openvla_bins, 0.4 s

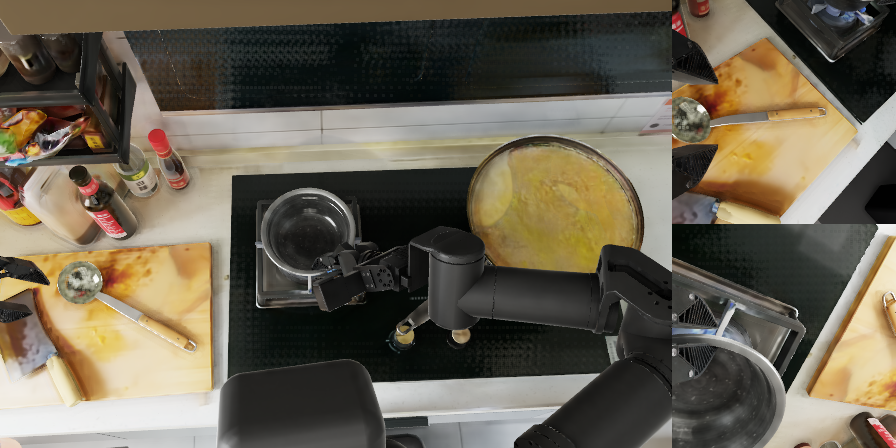R -28 82 1151, -54 11 83, -32 -94 -9, 13. L -492 115 1020, 48 25 84, -53 85 4, 54. Camera 1211, 1 -38 -93

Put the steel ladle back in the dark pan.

129 128 129 128 128 128 99 128 128 128 128 128 128 128
